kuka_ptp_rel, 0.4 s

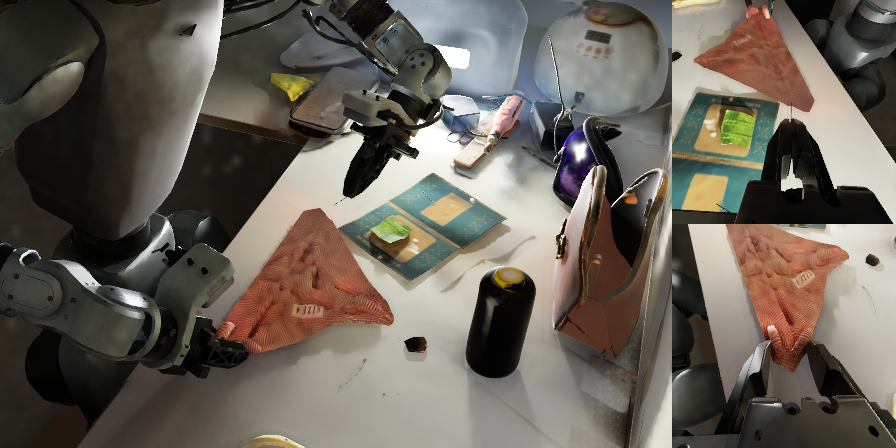R joints 15 -29 2 -27 -13 10 65, 137 -113 10, 23 67 -70, 95 -32 1, 37. L joints -33 75 -53 16 -31 -35 -73, 159 160 33, -28 -72 -64, -94 35 1, 2. Camera 478 -605 638, -32 72 -62, 91 41 0

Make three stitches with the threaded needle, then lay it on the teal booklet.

R: GRIP(0.0)
L: PTP_REL {A1 -0.12, A2 0.06, A3 -0.02, A4 -0.64, A5 0.10, A6 0.74, A7 0.24}
L: GRIP(0.0)
